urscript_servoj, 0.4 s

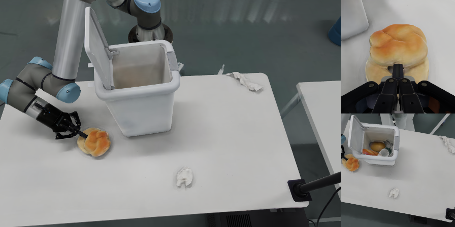R joints 85 -132 -95 -52 145 260, 630 30 40, -3 82 -57, 100 3 0, 0. Camera 797 476 864, -43 -19 -88, -42 91 1
servoj([1.4904, -2.2992, -1.6604, -0.9048, 2.5368, 4.5294])
rq_move(255)

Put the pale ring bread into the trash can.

servoj([1.4764, -2.3023, -1.6493, -0.9306, 2.5326, 4.5087])
